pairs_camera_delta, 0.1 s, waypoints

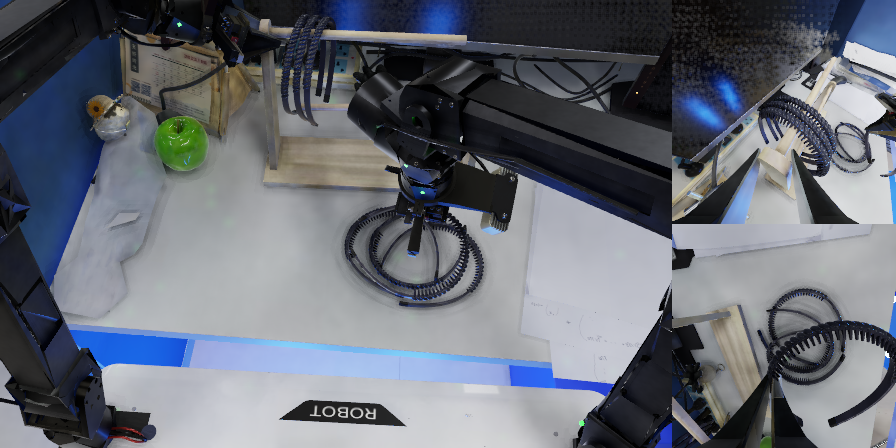R 116 -24 704, 16 28 95, -25 94 -24, 3. L -92 -247 714, 80 -2 60, 44 69 -57, 33. Camera 704, -1 -52 -85

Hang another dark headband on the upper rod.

R: position x=+15 y=-19 z=-29 rotation rx=+3.1 ry=-22.0 rz=-6.0 grip=-3 | L: rotation rx=-0.7 ry=-0.2 rz=-0.4 grip=-9
